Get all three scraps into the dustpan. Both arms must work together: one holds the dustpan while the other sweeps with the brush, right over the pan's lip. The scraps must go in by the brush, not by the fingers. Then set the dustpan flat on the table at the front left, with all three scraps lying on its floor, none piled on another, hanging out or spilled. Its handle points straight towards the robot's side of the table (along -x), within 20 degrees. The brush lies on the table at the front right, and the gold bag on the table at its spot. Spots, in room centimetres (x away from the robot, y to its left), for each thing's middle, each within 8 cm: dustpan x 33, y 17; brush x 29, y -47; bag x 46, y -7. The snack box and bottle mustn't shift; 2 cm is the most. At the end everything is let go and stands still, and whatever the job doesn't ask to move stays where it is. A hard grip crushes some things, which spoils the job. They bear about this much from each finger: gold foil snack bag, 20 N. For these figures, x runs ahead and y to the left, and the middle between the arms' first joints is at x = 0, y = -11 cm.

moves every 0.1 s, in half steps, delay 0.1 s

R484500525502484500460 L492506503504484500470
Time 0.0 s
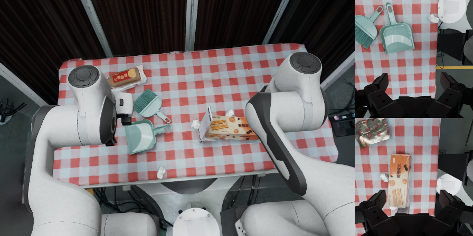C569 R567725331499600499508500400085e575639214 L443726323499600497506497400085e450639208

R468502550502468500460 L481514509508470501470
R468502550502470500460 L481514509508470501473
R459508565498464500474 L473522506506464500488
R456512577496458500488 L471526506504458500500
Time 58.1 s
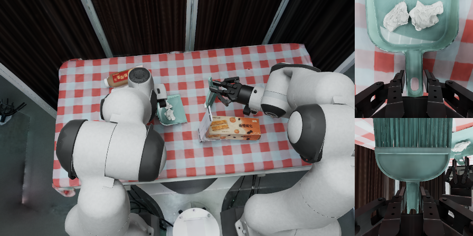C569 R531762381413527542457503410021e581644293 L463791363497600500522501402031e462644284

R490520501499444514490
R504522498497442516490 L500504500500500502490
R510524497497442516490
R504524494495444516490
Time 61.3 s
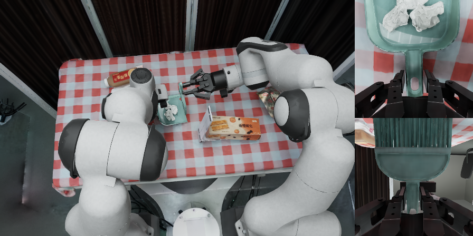C569 R502755374403513481519502402021e579656308 L463791363495600500522501402031e463644285

R523504488494492498490
R523504488494492498490
R523504488494492498490
R521504491496494500490
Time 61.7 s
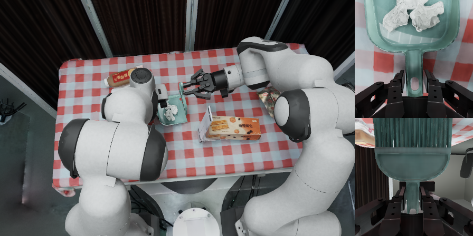C569 R503755373403513480520501402021e580656308 L463791363495600500522501402031e463644285

R514502497
R506502500
hold
R496502502
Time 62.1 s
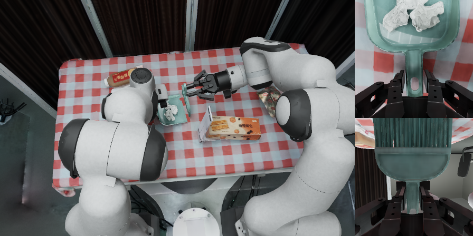C569 R505755372403513478522500402021e580656308 L463791363495600500522501402031e463644285

R496502504
R496502504
R496502504
R496504502
R496504502
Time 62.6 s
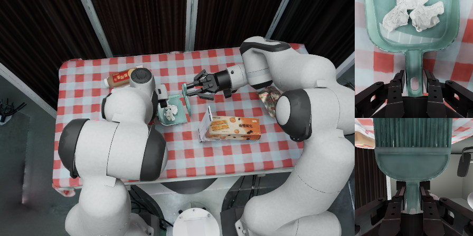C569 R506754373403513478522500402021e580656308 L463791363495600500522501402031e463644285

R496504502
R496504502
R498504502
R500504502
hold
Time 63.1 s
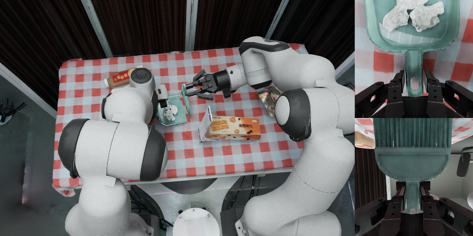C569 R505755372403512478523500403021e580657309 L463791363495600500522501402031e463644285

hold
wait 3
R510460503502504494490 L489480483
R520424505503508490490 L478460466500498502490
R543420511504518478490 L469452452500488500490
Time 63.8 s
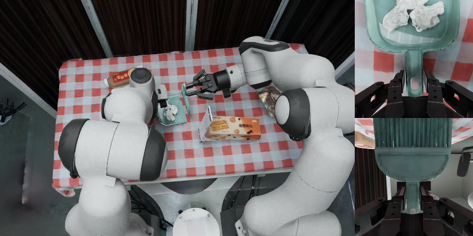C569 R505754373403513478522500403021e580656308 L462791363494600500522501402031e463644284

R565428513506526468490 L468448438498480498490
R582454508507534460490 L475456432498474496490
R590478499505538456490 L481466432498472496490
R591494495503538456490 L485476437498470496490
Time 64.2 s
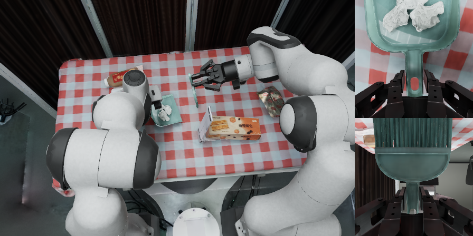C569 R513746379404526488513500401021e579648299 L456787358493600500532502405031e459640279

R591502495501538458490 L486482443498470496490
R589508494499538458490 L488486447498470496490
R588510496497536458490 L486488451500470498490
R589512494495536458490 L485488453500468498490
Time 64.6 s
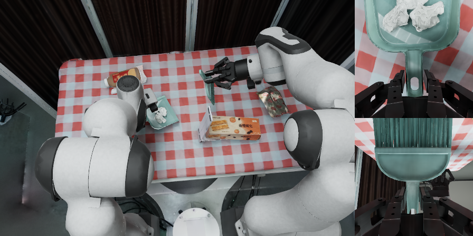C569 R526747382411546505495500400021e577641288 L452786351494600498547501412031e456638275

R588512496495536458490 L485488453502468496490
R589514492493536457490 L487488453502468496490
R589516488491534457490 L487488453502470496490
R590518477489534457490 L487486453502470496490
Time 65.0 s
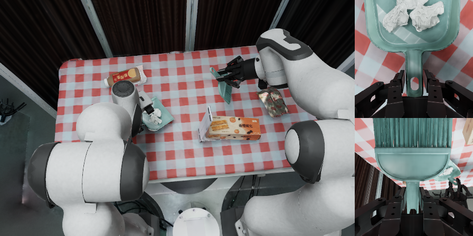C569 R538750386425563517478500403021e576637281 L449786346494600497561501421031e454637272

R591520465489534459490 L487486455502470496490
R590522446487534461490 L487486457502470496490
R589522430487534463490 L489486457502470496490
R569514435490526473490 L495488466502478496490
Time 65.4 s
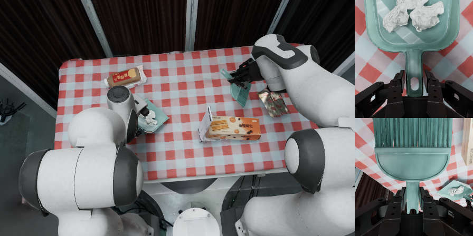C569 R551754385442578523463500407021e574635277 L445786340495600496573501432031e452635269

R568512427490526473490 L494488468504480496490
R570514421488526473490 L492488467504478496490
R566512425490524475490 L492488469502480496490
R568514419490526475490 L490488467502480494490
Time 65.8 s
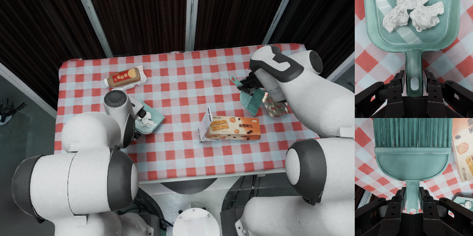C569 R561757378456587523452499412021e573634271 L444786337495600496581502441031e449634267

R572516415488526475490 L488488467502478494490
R570516419488524477490 L488488469502480496490
R574518417488526477490 L486488467504478496490
R578520416486526475490 L486488467504478496490
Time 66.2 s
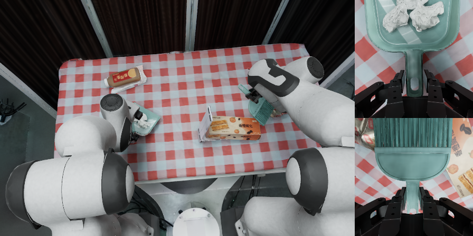C569 R569761370469593521443499418021e573633266 L442786333495600495587502450031e448634265

R572518421488526477490 L488488469504480494490
R572518417486526477490 L488488467502478494490
R572520417486526477490 L488488467502478494490
R566518421486524479490 L490488469504478496490
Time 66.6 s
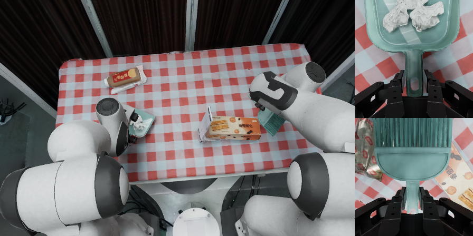C569 R579765361482597515434499425021e573632263 L439786330496600495592502460031e445633262

R566524421486524479490 L490488469504478496490
R566528421486526479490 L488488469504478496490
R560528424485524481490 L490488469504480496490
R555540428487522483490 L488488469504478496490
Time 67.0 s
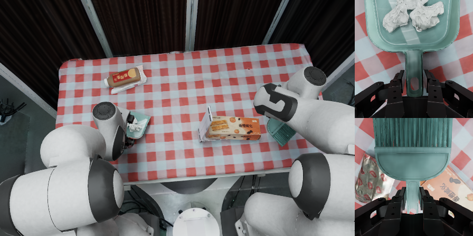C569 R589769353493600507425499433021e573632262 L437786326496600495595502470031e443633260

R553552432487520485490 L486490467504474494490
R540550443489516489490 L490490471504478494490
R529566456491514491490 L488494467504478494490
R518576467494510494490 L488496467504478496490
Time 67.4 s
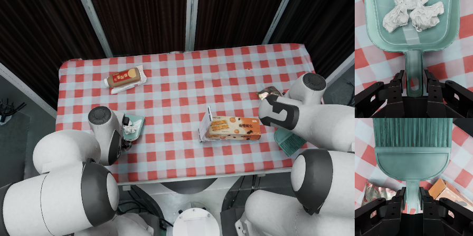C569 R597774345501600499420500440021e575632264 L434786323497600496598502482031e442632258

R512570477496508496490 L490498471504480496490
R503570480498506500490 L494502475502484496490
R501562484 L495506480502488496490
R503552488 L497508484502490496490
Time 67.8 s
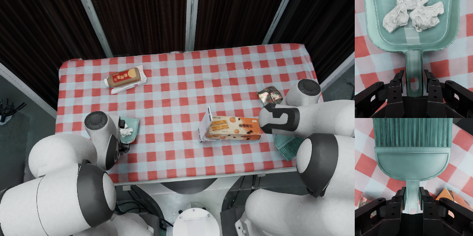C569 R599782343503600497418501442021e579634271 L433787320498600496600502490031e441632257

R503540488 L499508488502490498490
R505534490 L499510490502492498490
R509528493 L499514492502494498490
R509526493 L499516492
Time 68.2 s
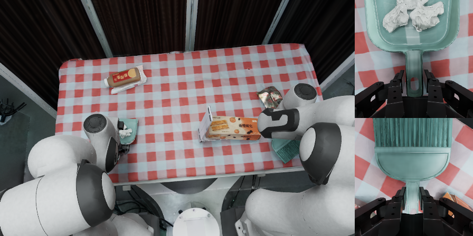C569 R598789342503600496418500443021e582636277 L433788318498600497600501494031e440632257

R508526495 L497520492
R508526495 L497522492
R506528494 L496522494
R504522494 L496518494
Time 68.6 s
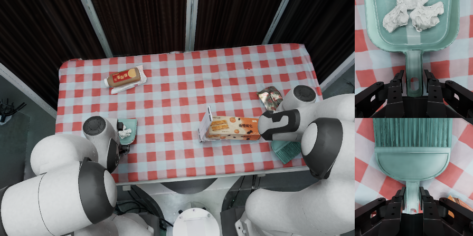C569 R599792342503600497418500443021e584637279 L433789318499600498600501497031e441633258

R504516494 L494514496
R502510496 L494510496
R502506496 L496508498
R502504496 L496508498
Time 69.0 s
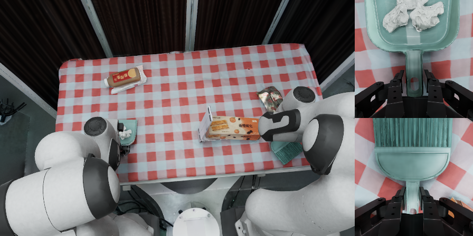C569 R599794342503600496418500443021e585638281 L433790318499600498600501497031e442633260

R502504494 L496508498
R502504494 L496506498
R500504494 L498504498
R498504494
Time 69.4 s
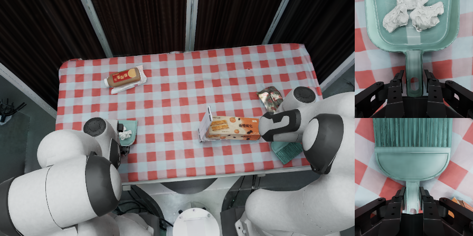C569 R600794342503600497417501444021e585638281 L432791317499600497600501496031e443633261

R496502494
R496500494
R498498496
R500498496
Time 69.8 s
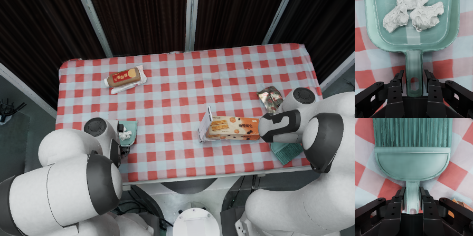C569 R599795341503600497417501444021e585638282 L432792317499600497600501496031e443633262

hold
R502496500
R502496500
R502496500
R502496500
R502496500
R502496500
R500496500
R500496500
R500496500
R500496500
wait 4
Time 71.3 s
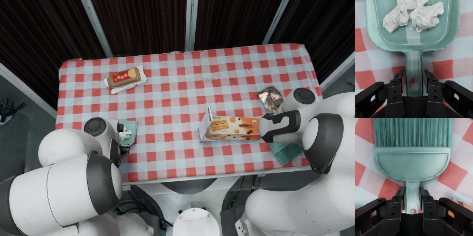C569 R599794341503600497417501444021e585638281 L432791317499600497600501496031e443633262

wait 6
R500500500500500500527 L500498500500498500528
R500498500500500500527 L500498500498498498528
R500498500500500500527 L500496500498498498528
R500496500500500500520 L502494500500500500519
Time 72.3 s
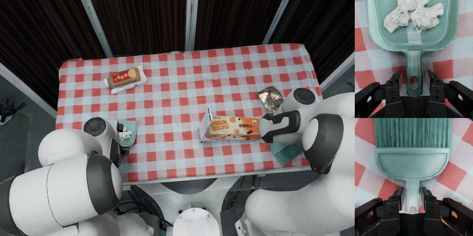C569 R599794341503600497417501444034e585638281 L432791317499600497600501496045e443633262

R504468502500496500508 L502488500500502500508
R506438506500494500500 L502482500
R507424509500492502500 L500480498
R520430526504480504500 L498474498
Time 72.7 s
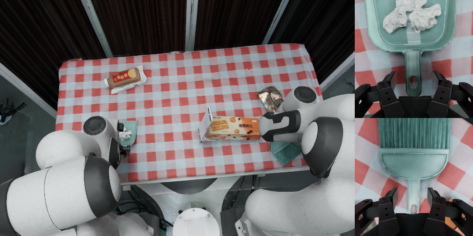C569 R600791341504600497418501443048e583637278 L433790318499600497600500495059e442633260

R533446541506466506500 L496468498
R542472553505458508537 L496464498
R547494564505454510537 L496460498
R549506572503454512537 L498458498
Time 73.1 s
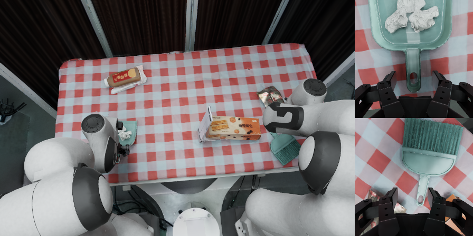C569 R605781346504600501429503430054e580634271 L432786318500600496600500495059e439632253

R547516576503452514525 L500458498
R546524580501452516513 L500460498
R544528581501454516500 L498462498
R529530566501468516500 L496472498
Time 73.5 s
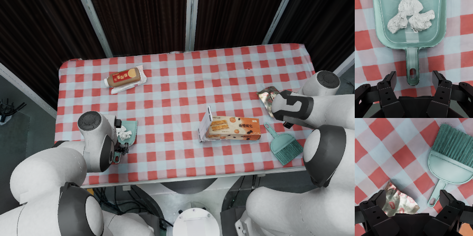C569 R613779353501600503449503414085e584635274 L433781318501600496600499495059e436632244

R526528562501470516500 L494476498
R520526558501472514500 L494478496
R520524556501472514500 L494480496500496506500
R514522549501480514500 L494484496502496506500
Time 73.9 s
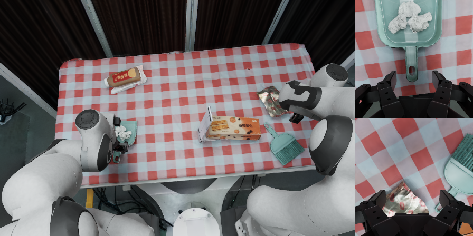C569 R618780359498600503463502407085e588638279 L433777318502600497600498495059e435632239

R513526545501482514500 L492484497502498506500
R509528541501486512500 L492486497502498506500
R507530539501486512500 L492488495500498506500
R505532536501488512500 L492488495500498506500
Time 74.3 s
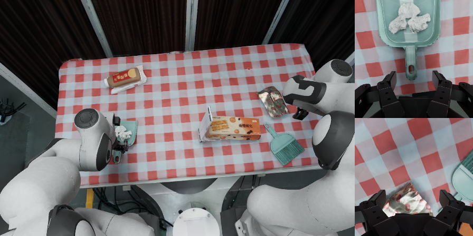C569 R620780363496600503472501404085e591640281 L433775318502600497600498495059e434632235

R507532535501488512500 L490488497500498506500
R507532535501488512500 L490488497501498508500
R508530533501490512500 L490488497501498508500
R504526530501494512500 L490492497501498508500
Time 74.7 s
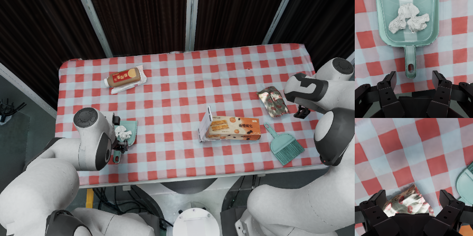C569 R622781365495600502478501403085e593641283 L433774318502600497600497495059e434633233

R500524526501496510500 L490496497500496506500
R496522524501498510500 L490498497500496506500
R496520522501498510500 L490500495500496506500
R497520520501498510500 L490500497500496506500
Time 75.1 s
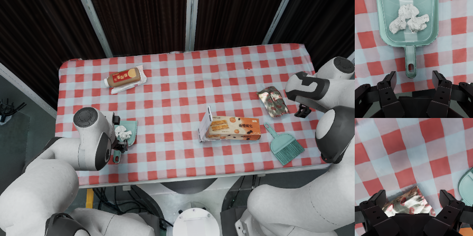C569 R622782366494600502479501402085e594642285 L433773318502600497600498495059e434633232

R499520518501500508500 L490500497500498506500
R501516514 L494500498
R499510508
R498502504
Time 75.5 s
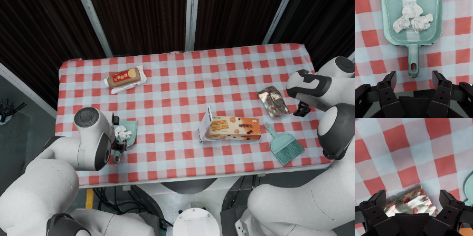C569 R622785368490599502480500402085e596644287 L432773318500600497600500496059e434633232

R498496500
R498492498
R498492496
R500494494
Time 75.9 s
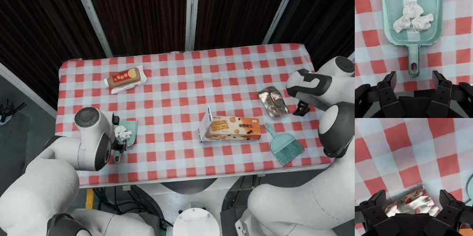C569 R622785369489599503480500402085e597645288 L432773318499600497600500496059e434633232

R500494494
R500494494
R500494494
R500494494
R498494494
R499498492
R499500492
R498500494
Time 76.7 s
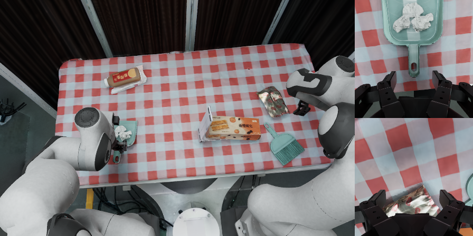C569 R622785369490599503480501402085e597644287 L432773317499600496600500496059e434633232

hold
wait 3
R496518500500506500500
R490534499500514500500
R492550501500514500500
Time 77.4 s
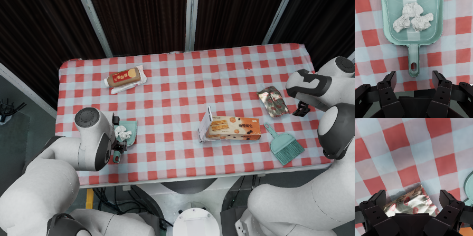C569 R621785368489599502479500402085e596644287 L432773317499600496600500496059e434633232

R494564506502510498500
R495574510502506500500
R499580512
R478564520
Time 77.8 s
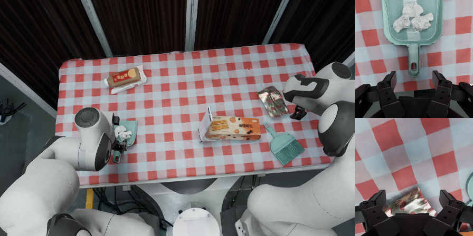C569 R620790366489599503475501403085e597645289 L432773317499600496600500496059e434633232

R458546529
R439530544500496500500
R428520555502490500500
R421518562502482502500
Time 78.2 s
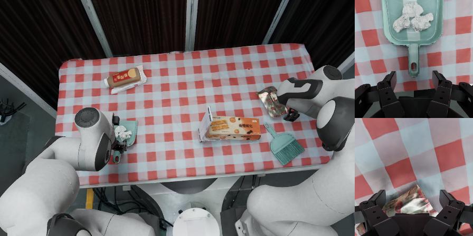C569 R615796368488599503477500403085e598648293 L432773317499600496600500496059e434633232

R419520568504478506500
R440522558502484506500
R438524554501482508500
R434524551499480508500
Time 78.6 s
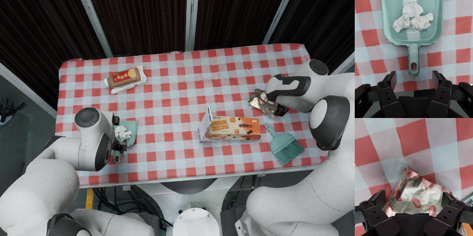C569 R603795374487599503485501401085e595649295 L432773317499600496600500496059e434633232

R436524547499480508500
R422522548499478510500
R412524550499478510500
R418524546499480510500
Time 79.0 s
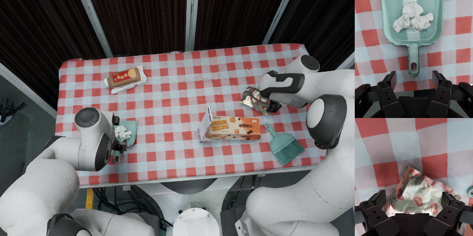C569 R594795378484599502494501400085e594650297 L432773317499600496600500496059e434633232

R413524544499480512500
R409524541499478514500
R415524538499482516500
R409524535499482518500
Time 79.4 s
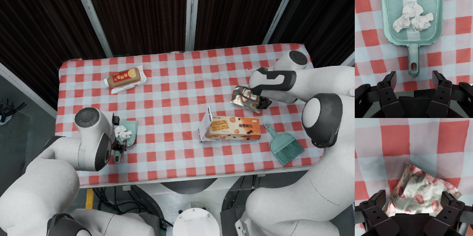C569 R582795382480598500504501400085e593651300 L432773317499600496600500496059e434633232

R405524535497480520500
R413524532497482518500
R405524531497482520500
R402524529497482520500
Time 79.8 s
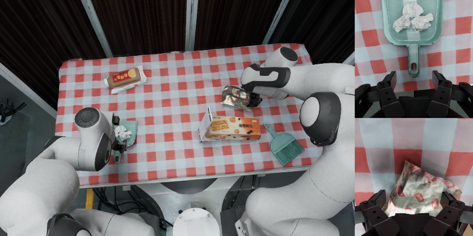C569 R570795384474596497513500401085e592653302 L432773318499600497600500496059e434633232

R408522527497482520500
R404522525497480520500
R400522523496478522500
R408522521496482522500
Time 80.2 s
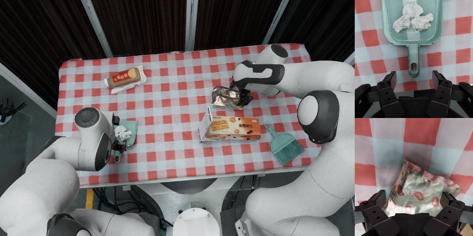C569 R557795385467594493522500402085e592656305 L432773318499600497600500496059e434633232

R403522517494480522500
R399520515494476522500
R407520513495478520500
R403520511495476518500
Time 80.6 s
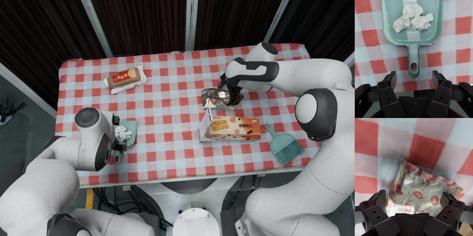C569 R545795384461591487532500405085e591659308 L432773318499600497600500496059e434633232

R399520507495472516500
R409520505495474512500
R406520501497470510500
R404520497497466510500
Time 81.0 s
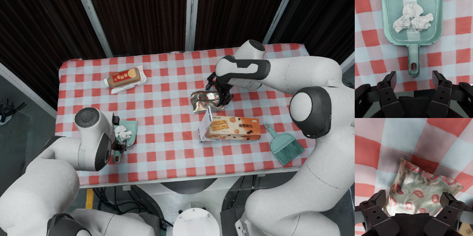C569 R532795382458588479544500410085e589662312 L432773318499600497600500496059e434633232

R422520500497470508500
R422522494498466506500
R423522490498462506500
R440522496498470504500
